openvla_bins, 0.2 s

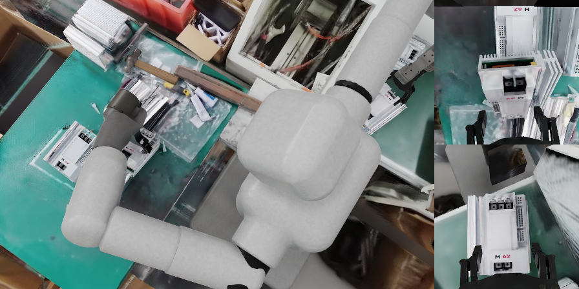R 552 -165 1323, -45 52 73, -60 -78 19, 71. L -241 -3 1213, -8 33 94, -86 -50 10, 71. Camera 1414, 0 -23 -97

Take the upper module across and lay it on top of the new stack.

128 128 128 128 128 128 255 128 130 130 126 127 128 255
